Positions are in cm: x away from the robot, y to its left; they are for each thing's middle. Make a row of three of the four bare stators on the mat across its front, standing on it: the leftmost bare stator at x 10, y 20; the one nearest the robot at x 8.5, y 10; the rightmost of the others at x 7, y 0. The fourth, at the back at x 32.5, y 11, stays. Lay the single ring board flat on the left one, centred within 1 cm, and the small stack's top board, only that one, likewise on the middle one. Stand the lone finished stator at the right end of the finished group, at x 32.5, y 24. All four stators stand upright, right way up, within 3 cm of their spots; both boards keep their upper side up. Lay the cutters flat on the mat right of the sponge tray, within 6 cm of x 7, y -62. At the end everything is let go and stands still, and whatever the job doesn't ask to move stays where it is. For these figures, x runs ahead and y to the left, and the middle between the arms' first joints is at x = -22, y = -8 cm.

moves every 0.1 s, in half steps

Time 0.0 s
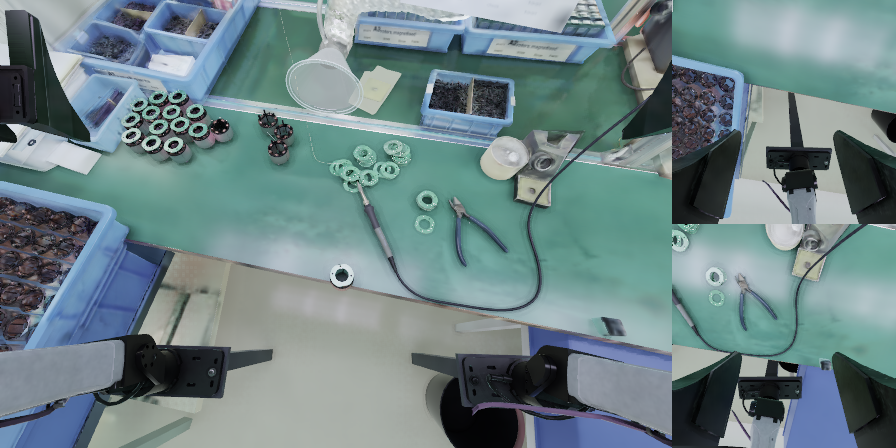C567 R591561303502587550600500495087 L412561308501590544600499499087

R494512501 L503508509500502500500
R491522503500498500500 L504514519500504500500
R480544506500494500500 L510528540500512500500
R470550509506490499500 L515540557500520500500
R464554512510488499500 L522550573500526500494
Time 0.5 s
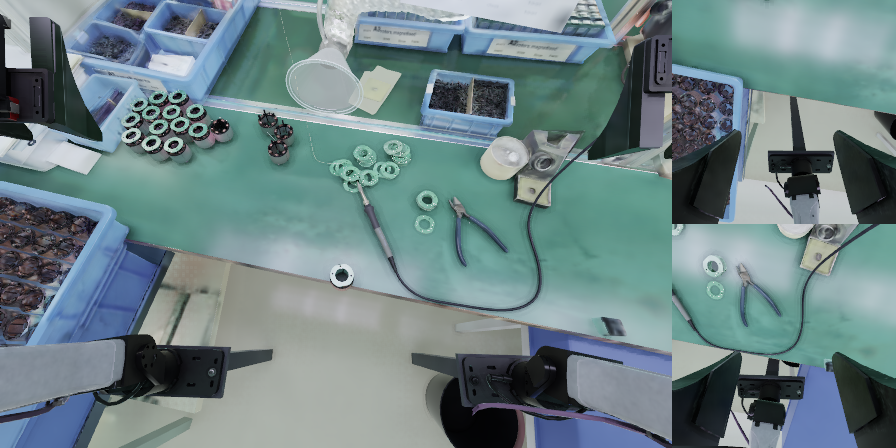C567 R588572303499590544600501499087 L412565312502591542600500495086

R465552518513488499500 L525552580503530499494
R466552523515488498500 L527550584504532498493
R464554527515488498500 L527550584507532497500
R464556527515488498500 L529550585507534497495
R464554529514488500500 L530550583505534496500
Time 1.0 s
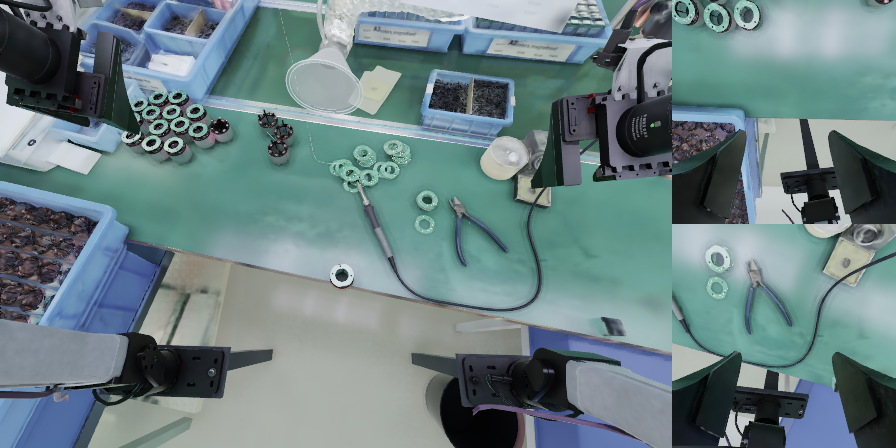C567 R580588304494590543599502510087 L415576326509591540598500479077

R467554529514488500500 L533550583505534496495
R466554531514488500500 L531548582505534496500
R463556528514488500500 L531542584508534495495
R463556528516488501500 L532536587509536497500
R467550529514488500500 L534534588509536497495
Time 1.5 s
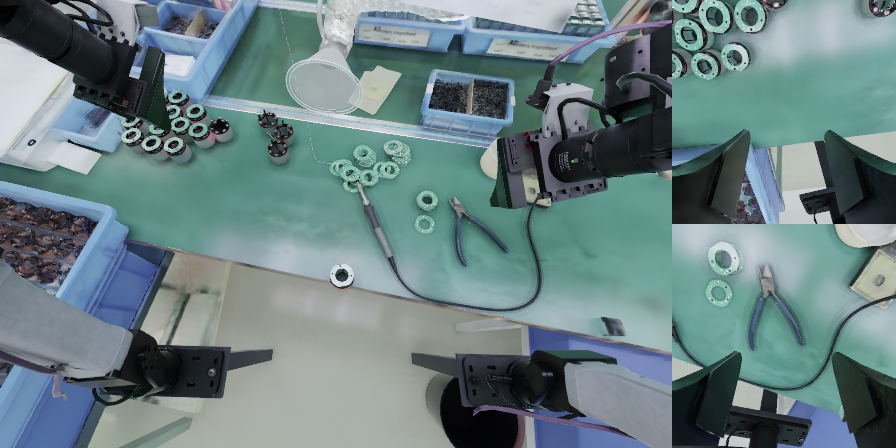C567 R573604306490590543598501520087 L419588340516592535593499462070

R472546529513490501500 L533534585509536497500
R474538529513490501500 L534538584508536495495
R477540525511492502500 L534540581508534495500
R480538520507492500500 L535542579506534494495
R484534518506492499500 L534542577506534494500
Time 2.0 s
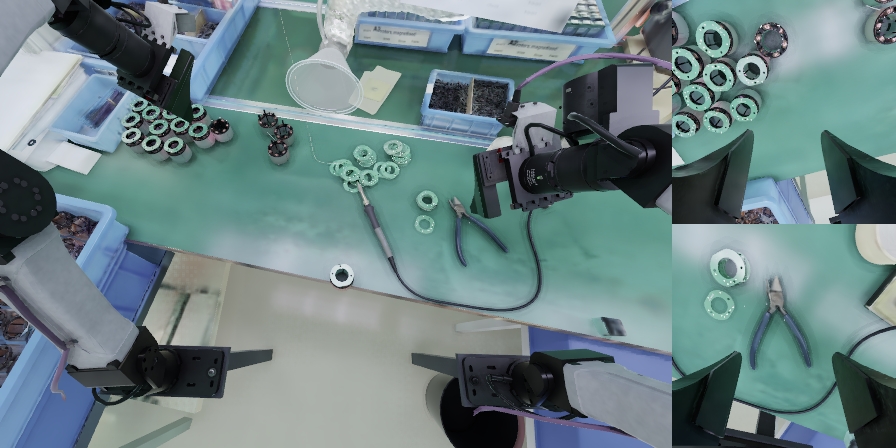C567 R570613309488588546597501525087 L422598355522592533584499446062

R485530516504492500500 L532540568506534494495
R487528513504494500500 L533540557503532495500
R488530511504492500500 L531536544500528496500
R487530509503492499500 L529532536499526494500
R489530510503492499500 L528532520496522495500
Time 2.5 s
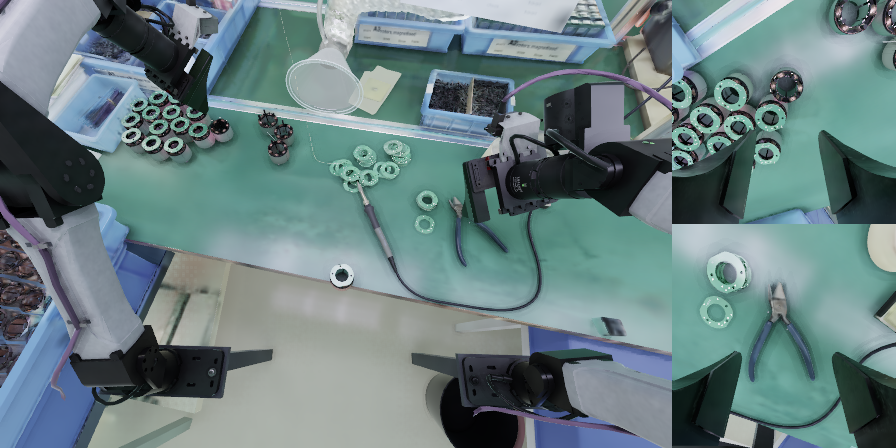C567 R568618310487588546597500526087 L425605368526590534576502435059

R489528510503492499500 L524532511493520496500
R491520506503492499500 L524532503492518495500
R491510506503492499500 L524530503492516495500
R492504505503494499500 L524524496492514495500
R493504503502494501500 L523524493492512495500
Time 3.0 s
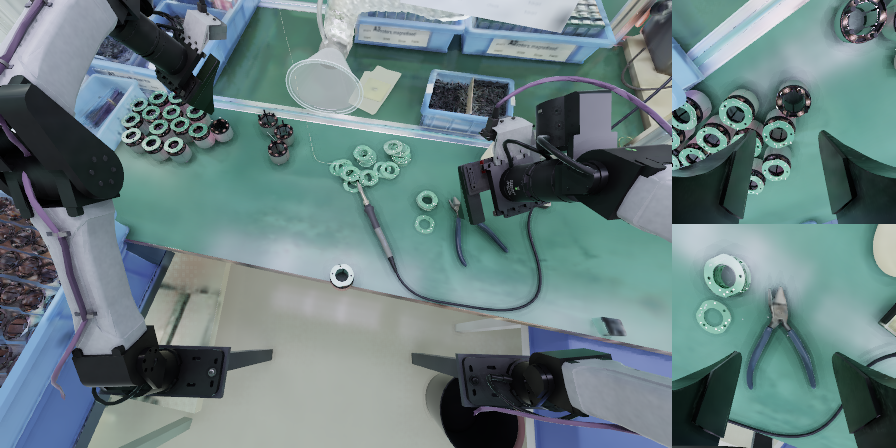C567 R568621311487587547596500527087 L425609371528590532571503430059

R494504501 L523524491492512495500
R493504500 L523524493493512493500
R493504500 L520528494493512493495
R494504498 L520528494493512493495
R496504500 L520528494492510495500
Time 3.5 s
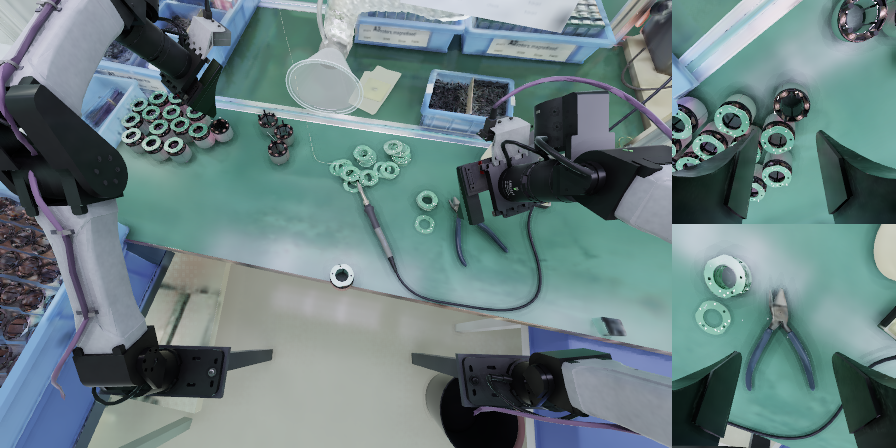C567 R568621311486587547596499529087 L426612372529591530569502427054

R496502500 L519524493493508493500
L519518493494508494500
L520512491494506494500
L520512491494506494500
L520512491494506494500
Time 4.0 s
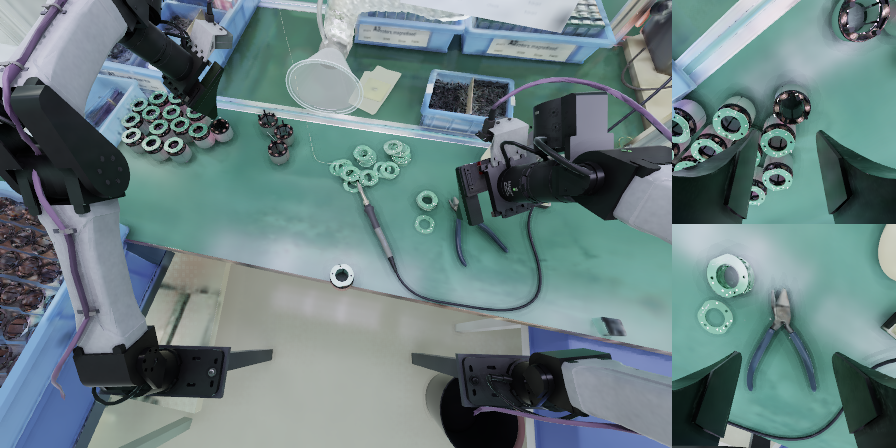C567 R567621311485587547595500530087 L426613372530591529568501427054

L520512491494506494500
L517512492494506494500
L512512493495504497500
L504510493
L500504496
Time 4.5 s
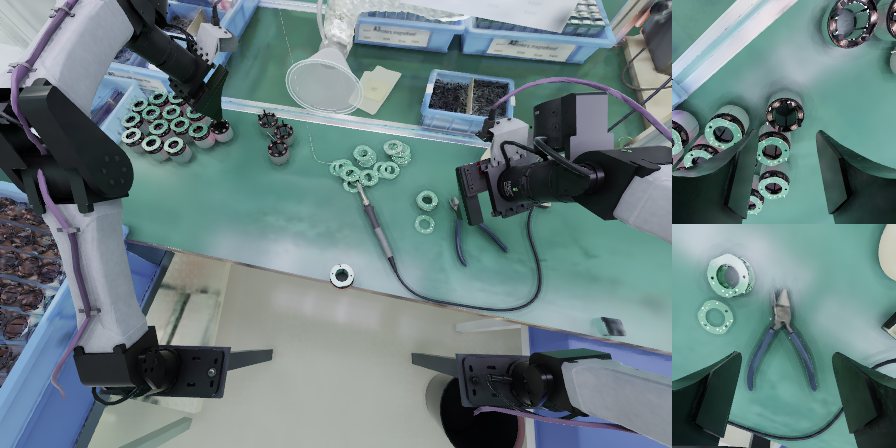C567 R567621311485587547595500530087 L428615372533590527566499425054

L498498496
L498498496
L498498496
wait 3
R496504507500500500490
R493510515500500500490
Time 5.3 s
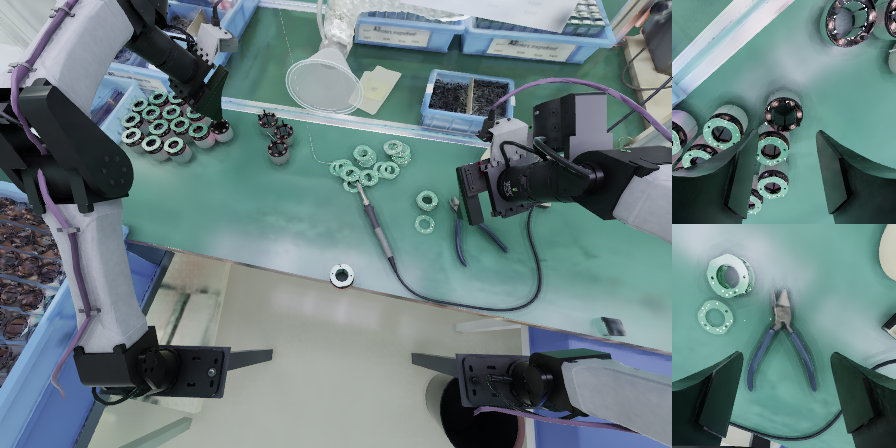C567 R567622311485587546595500530081 L429615371533591527566498425054

R487518525500502500479 L498508499
R486522534503502499485 L497518501
R486520536504504500483 L496526502
R491514537507506500491 L495522511
R496510533507508500491 L494516520512500500500
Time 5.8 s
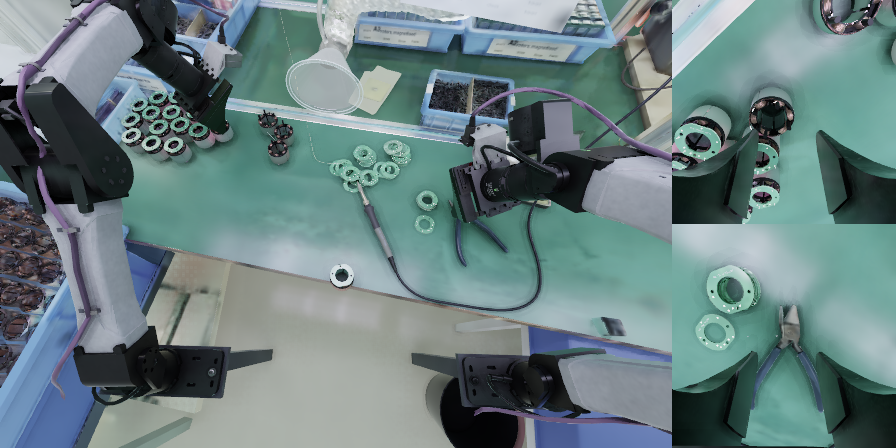C567 R564628314484588544595501532055 L429622368533592520566493425054

R498510529507508500500 L494508525514500500500
R500514522506508499500 L494504527514500500500
R503516518504508498500 L494512525513498501500
R502514511504508498500 L495512523512498500500
R507516504502508497500 L494518520509498501500
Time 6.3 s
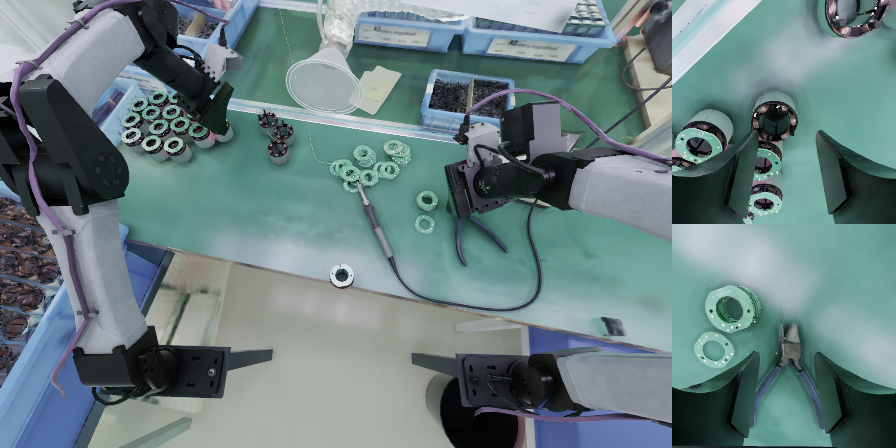C567 R562631317483587546595501532052 L429623369533592523566495425054

R509518501501508498500 L494522520507498500500
R509520501499508497500 L495526516507498500500
R509522501499508497500 L494532513
R509522501499508497500 L494538513
R510518499499508497500 L494540513
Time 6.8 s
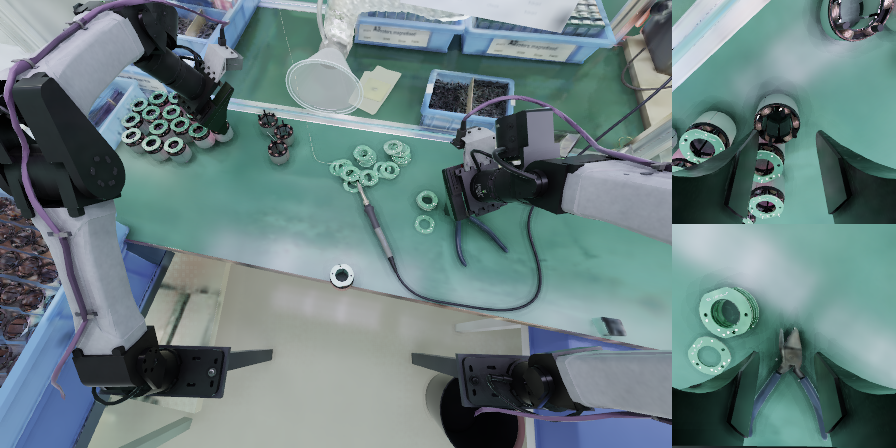C567 R562634317483587546595501532052 L429623369533591525566497425054

R510512499499508497500 L494540513
R510508499499508497500 L494540513
R510506499499508497500 L494538513
R508506498499508497500 L494538513
R508506498499506497500 L494538513
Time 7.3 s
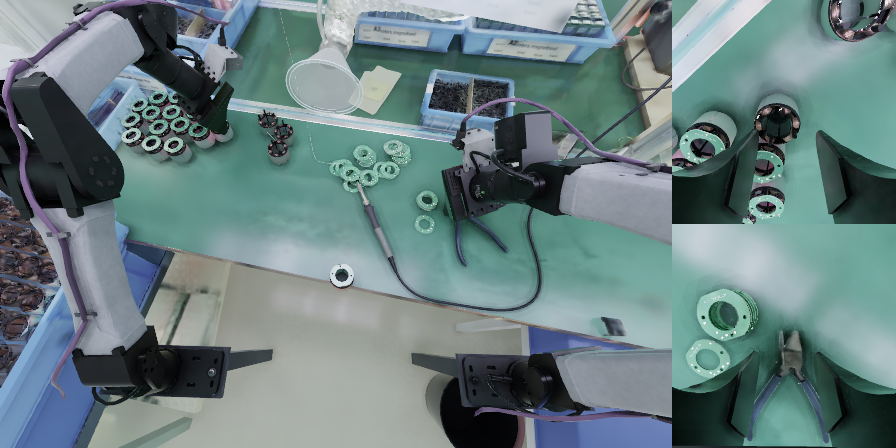C567 R562635317483587547595502531052 L429623369533591526566498425054

R507504497 L494538513
R506502499 L494538513
R504500500 L494538513
L494538513
L494538513
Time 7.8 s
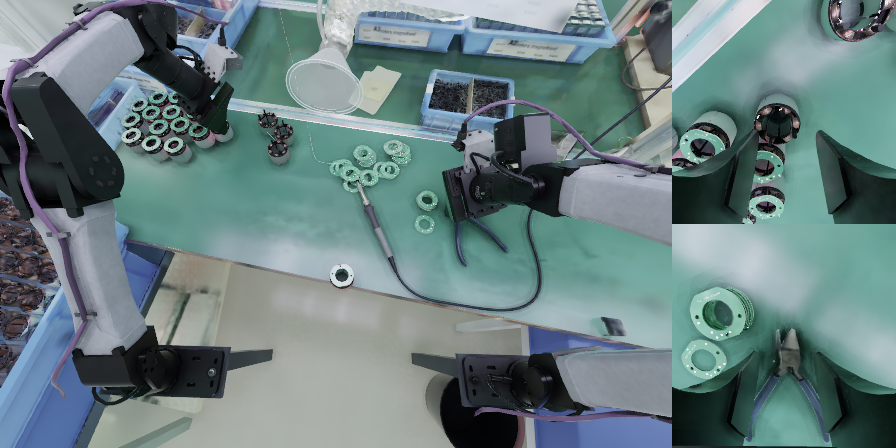C567 R563635317485587547596501530052 L429623369533591526566498425054

L495538511
L495538511
L495538511
R500500500 L500500500500500500500
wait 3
R500500500500500500460 L499494502
R500500500500500500460 L499488502
R500500500500500500464 L499488502
R499500497500500500480 L496488509
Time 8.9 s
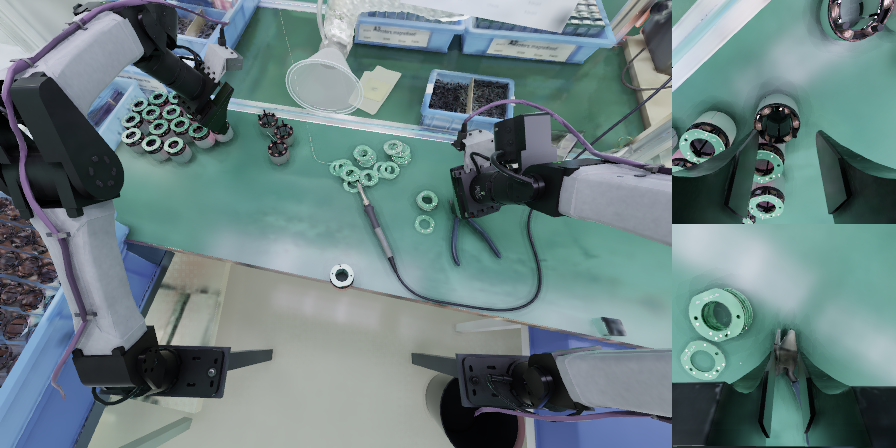C567 R563635317485587547596500529021 L429623369533591526566497425054

R498500499500500500480 L495486516
R498500499500500500480 L495488516
L493500515500498500505
L491510511499498502505
L491508513
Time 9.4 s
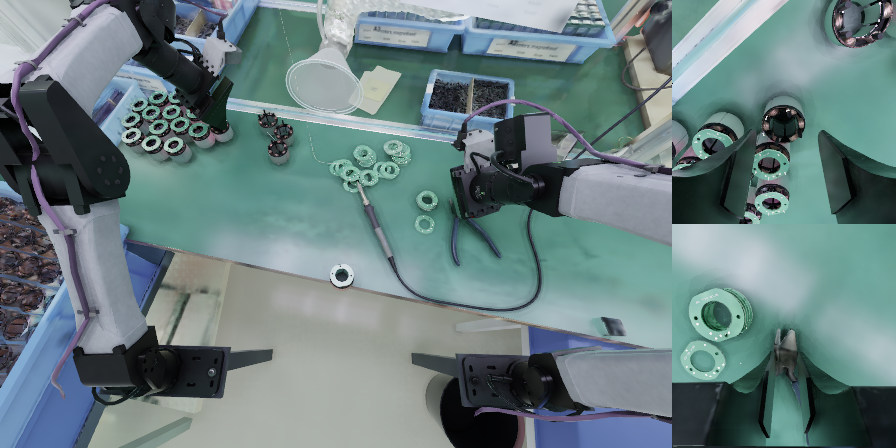C567 R563635317485587547596500529021 L429621371533591526566498425058

L491506511
L492500509
L492500509
L492500509
L490500508
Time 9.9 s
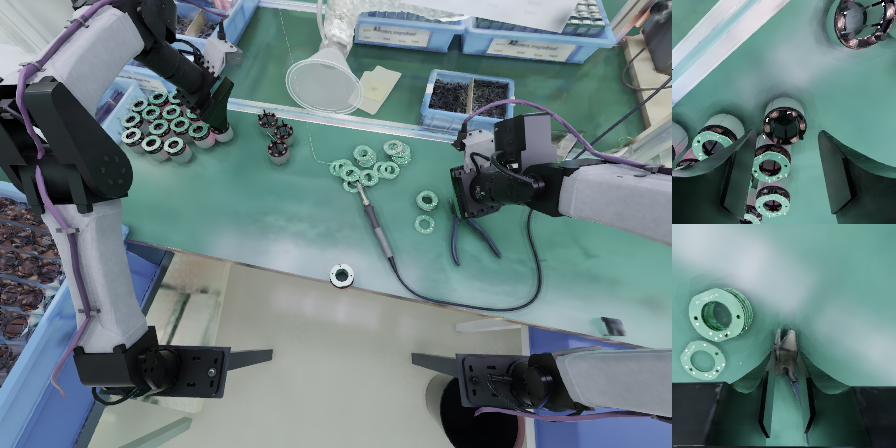C567 R563635317485587547596500529021 L429621372533591526566498425058

L493500507
L495502504
L496502502
L496502500
L496502500
L496502500
L496500500
L496502500
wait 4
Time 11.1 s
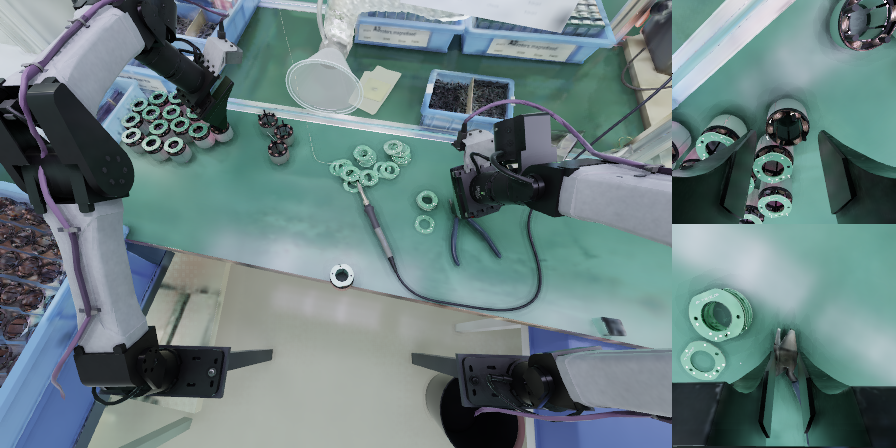C567 R563635317486587547596500529021 L428622372532591527566499425058

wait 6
L499496502
hold
L502496501
L501502503
L498510503
L498516503
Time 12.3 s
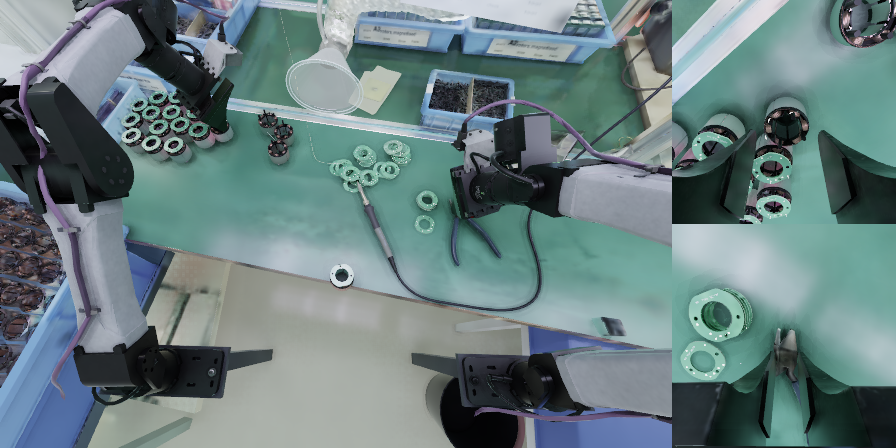C567 R563635317486587547596500529021 L428623371532591525566498425058

L497522505
L498514511
L500514514
L499514516
L500514514
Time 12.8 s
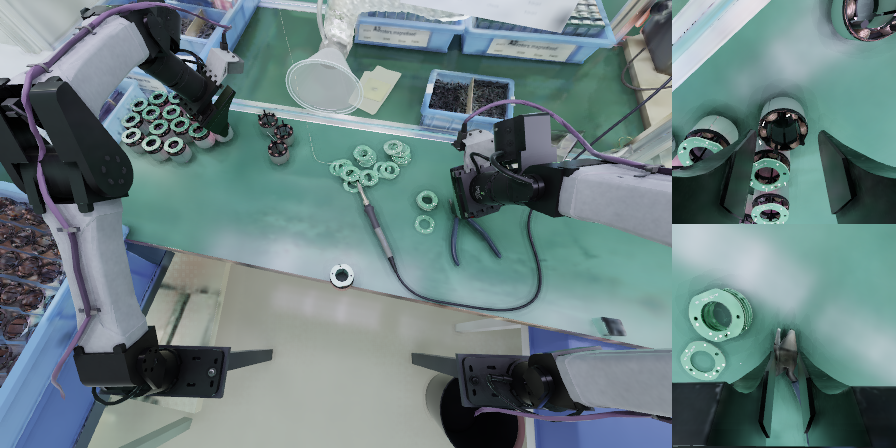C567 R563635317486587547596500529021 L428626370532592523566496425058

L502514515506500499500
L501514517507500500500
L501512517507500500500
L500510514
L500504514506500499500
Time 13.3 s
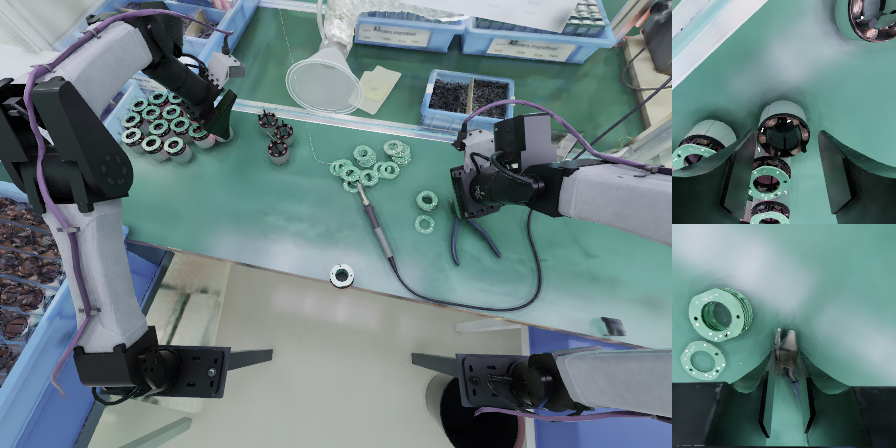C567 R563635317486587547596500529021 L428628370532592523566496425058

L500502514506500499500
L500502514
L500502514
L501502513
L502502511
L503502507
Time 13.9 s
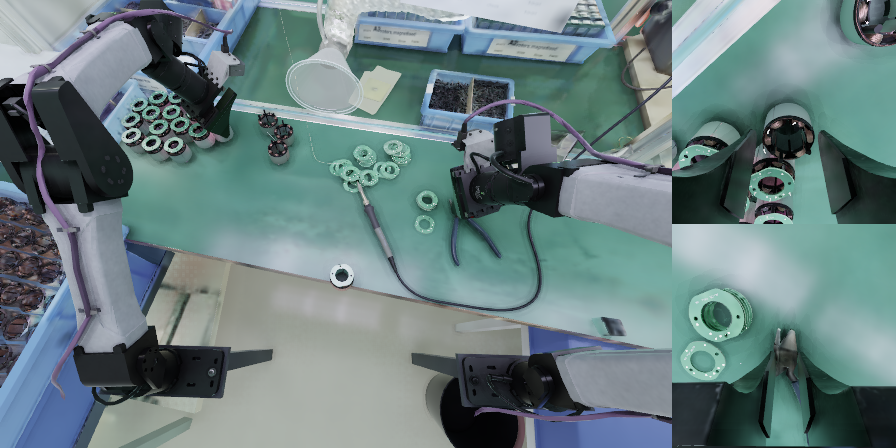C567 R563635317486587547596500529021 L427628372532591525566498425058

L502502504
L502502504
hold
hold
L502496501
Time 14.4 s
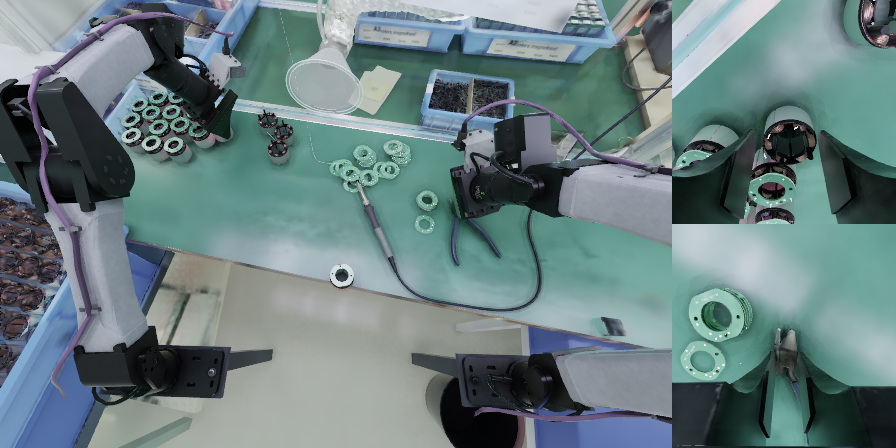C567 R563635317486587547596500529021 L427629372532591525566497425058

L502492501
L502492501
L502494501
L502494501
L502494501
L502494501
L503496499
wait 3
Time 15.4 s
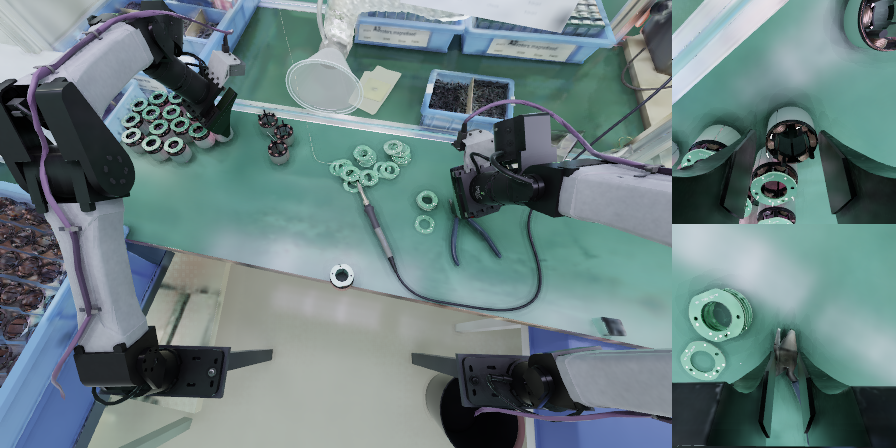C567 R563635317486587547596500529021 L427629373532591526566498425058

L502500497500500500460
L500500496500500500460
L498500499501500503460
L498500499501500503460
L498500499501500503460
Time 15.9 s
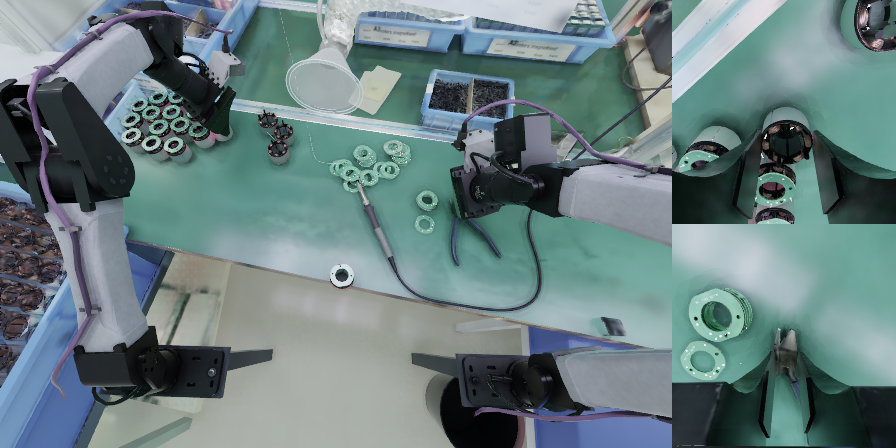C567 R563635317486587547596500529021 L428629372533591526566497425046

hold
hold
hold
hold
R500488500
R502474501500502500490
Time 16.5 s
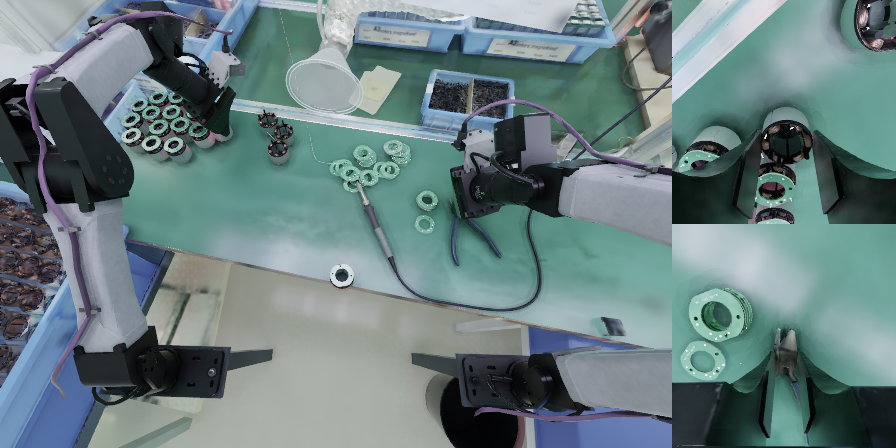C567 R563635317486587547596500529021 L428629372533591526566497425046

R512454493500510500490
R523434486502516501490
R542428479506524502490 L499482502
R558430476509530501490 L502464504501500498490
R575452465506534502490 L502434504502494497490
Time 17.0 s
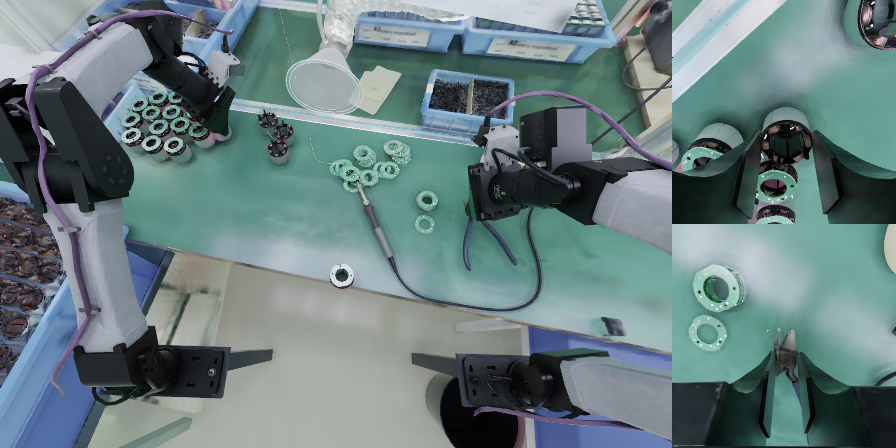C567 R568626312489587549598501521021 L427628372532591526566499425046

R581474452500534500490 L507408504503490495490
R579486446498532499490 L510396499502486494490
R580486454500530500490 L510394485499480494490
R582484457503530499490 L508400472494476494490
R583484463503528499490 L511408460492474495490
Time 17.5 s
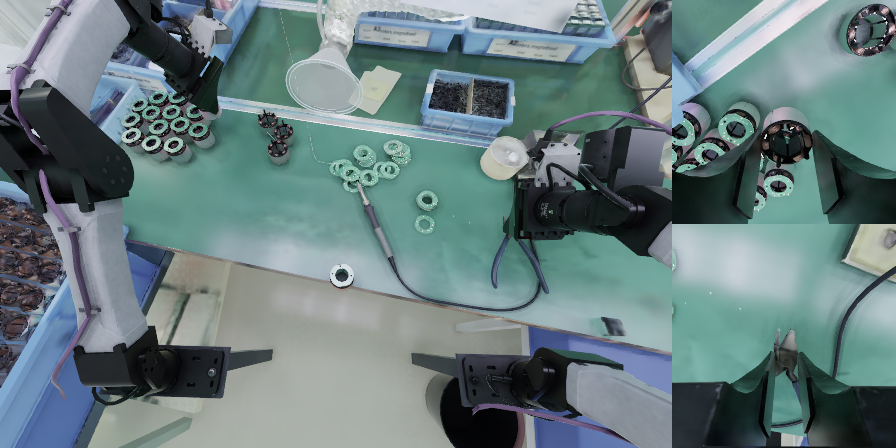C567 R584625300500588548600501498021 L426612374529590532572501431046

R583486467504526498490 L516402446494472494490
R585488471504524498490 L518400438499472494490
R585488479506524499490 L522404421502472494490
R585486486504522500490 L524404425509472494490
R584486499507522500490 L525422431515470495490
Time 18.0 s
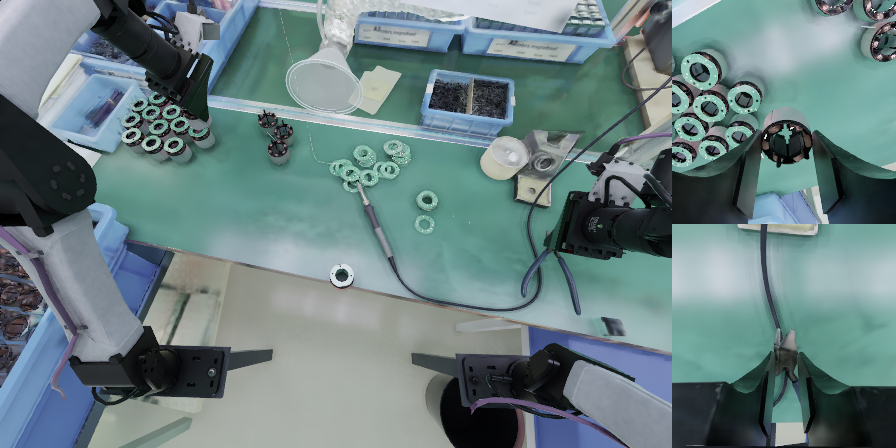C567 R602625293512588546597499475021 L427603357524593528582496444046

R586486510507520500490 L523442441517470496490
R591484528507520500490 L524456444517470496490
R601474543511522498490 L521460449518470495490
R606466561515522495490 L521460449519470496490
R610466566517522492490 L521458449519470496490
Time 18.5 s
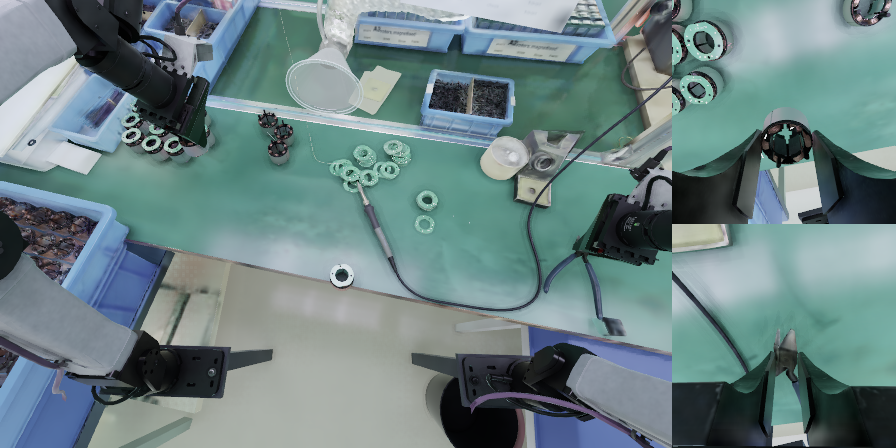C567 R617627292518590539591500459021 L430602339517594531591497458046

R609470570517524492490 L521464449519470496490
R609472570515526491490 L520474451519470496490
R611474571514528493490 L518496457518470495490
R613476572513530491490 L517512463517470496490
R607480566513530491490 L514530483517470496490
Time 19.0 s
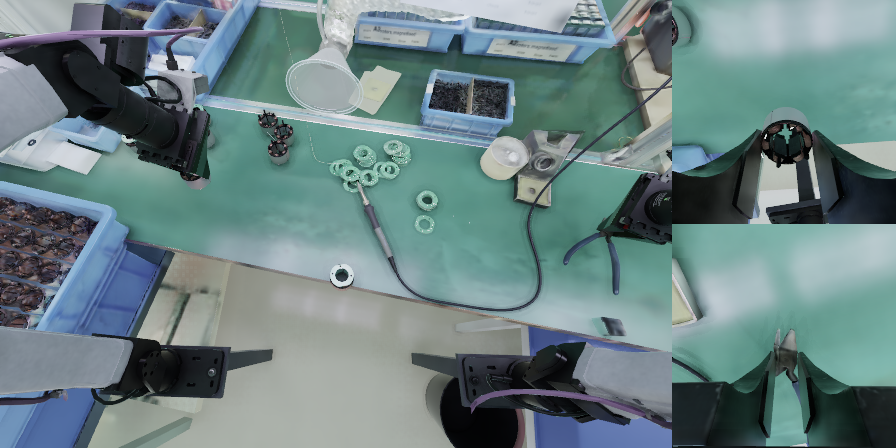C567 R632627301522590538585501448021 L432607323511594533596498472046

R600486559511530490490 L513538499519468496490
R589490550511526490490 L511536519520472494490
R584492547511524490490 L511530531522476495490
R576496541511522490490 L512518541522484495490
R571498538511520490490 L514514542522488495490
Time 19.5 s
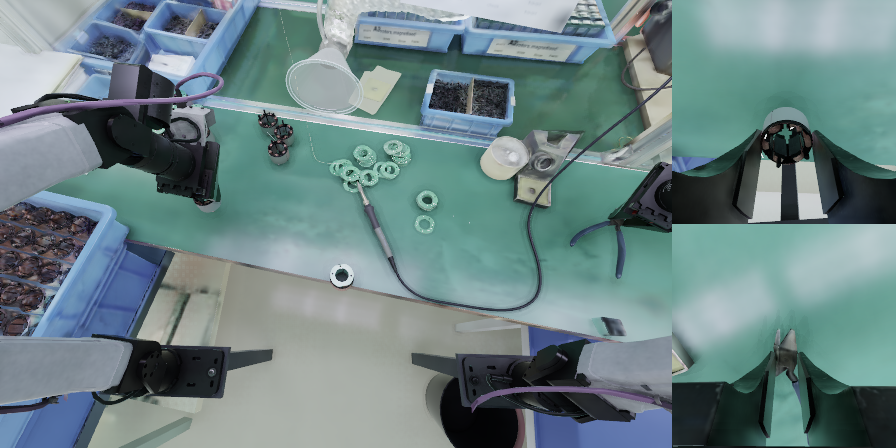C567 R641630307526590535579501439021 L432619319506593536599500484046

R560502532509518489490 L513512539519492496490
R554504527509516489490 L511514535515494495490
R550506525510514488490 L512514534512496496490
R546510525512512489490 L513516532512496496490
R541514521511510490490 L510520528509498497490
